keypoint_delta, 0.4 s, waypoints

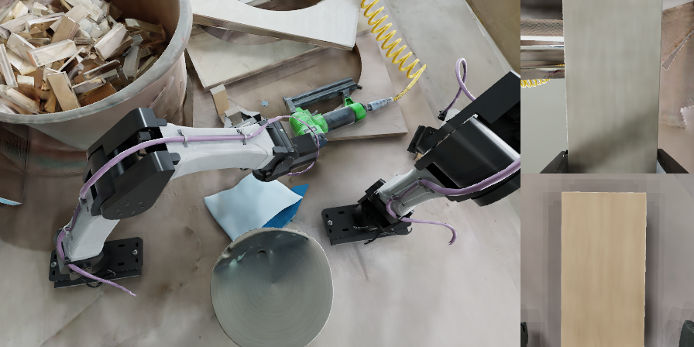R 437 676 322, 18 91 36, 90 0 -44, 69. L -63 579 359, -45 32 84, -88 1 -47, 34. Camera 697, 0 94 35, 100 0 0

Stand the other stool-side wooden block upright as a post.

R500501500497499504505499499 L500502500511503504490503493
